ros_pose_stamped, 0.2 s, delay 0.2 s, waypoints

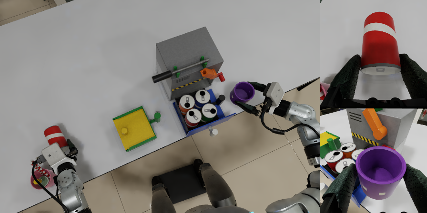R 333 -253 166, 74 61 -31, 64 -77 0, 64. L 382 369 65, 78 25 -58, 24 -97 -10, 52. Camera 175 81 869, 28 -10 -96, -33 -94 0
right_pose: {position: {x: 0.3326, y: -0.2533, z: 0.1656}, orientation: {x: -0.761, y: -0.272, z: -0.554, w: 0.200}}
right_gripper: {position: 0.0637}
left_pose: {position: {x: 0.3822, y: 0.3689, z: 0.0653}, orientation: {x: -0.884, y: -0.085, z: -0.450, w: 0.099}}
left_gripper: {position: 0.0525}

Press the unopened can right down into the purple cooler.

right_pose: {position: {x: 0.3326, y: -0.2533, z: 0.1657}, orientation: {x: -0.761, y: -0.272, z: -0.554, w: 0.200}}
right_gripper: {position: 0.0228}
left_pose: {position: {x: 0.3833, y: 0.3689, z: 0.0695}, orientation: {x: -0.880, y: -0.087, z: -0.457, w: 0.099}}
left_gripper: {position: 0.0114}
